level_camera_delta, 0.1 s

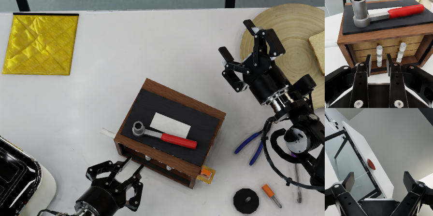R 150 929 493, -51 -1 86, 49 -83 27, 87. L -64 1068 238, 51 47 72, 82 1 -58, 30. Camera 1175, 0 94 33, 100 0 0

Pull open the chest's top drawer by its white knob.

L505504506500500500500
